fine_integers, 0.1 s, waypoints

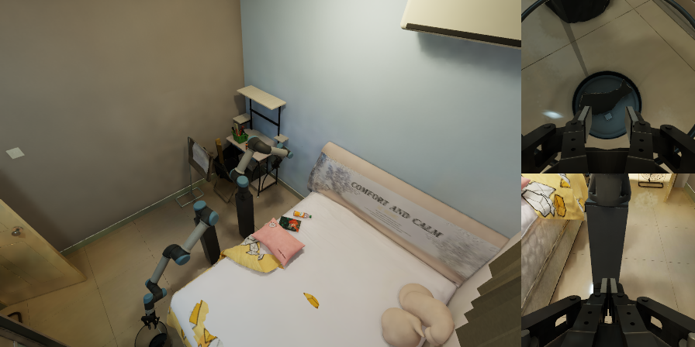R 37 -693 831, -7 84 -54, 100 9 1, 1. L -366 1055 287, -44 31 -84, 57 82 0, 36. Camera -1479 746 2666, 57 -47 -67, -65 -76 -1
3747,-69284,83148,-15283,-16746,-8466,138,-36634,105469,28673,-7767,-24702,-2318,3566

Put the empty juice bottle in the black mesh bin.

3704,-69336,83138,-15209,-16754,-8466,31,-36672,105699,28864,-7773,-24681,-2358,3610
